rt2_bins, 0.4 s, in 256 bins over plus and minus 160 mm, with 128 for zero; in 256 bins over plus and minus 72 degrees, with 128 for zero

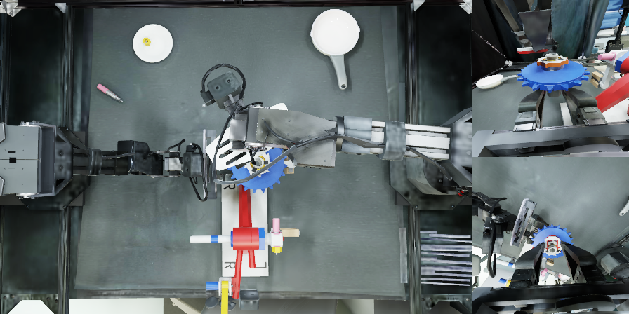R 35 -24 195, 0 2 -100, 49 -87 -2, 33. L 6 -35 105, 0 -100 1, -100 0 0, 28. Camera -21 -3 832, 6 1 -100, 0 -100 -1

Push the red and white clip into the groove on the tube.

0 128 128 129 128 129 128 135 128 128 128 128 128 128 255
